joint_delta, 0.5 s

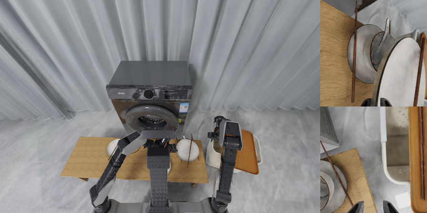R joints -15 102 -75 42 6 4, 328 -406 497, -1 0 -100, -32 -95 1, 17. L joints -54 128 -77 -15 -7 -54, 280 -122 446, 11 -70 -71, 8 -70 71, 5. Camera -90 -29 1393, 66 2 -75, 0 -100 -3

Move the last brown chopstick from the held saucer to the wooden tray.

R665443582461435638501 L500500500500500500495
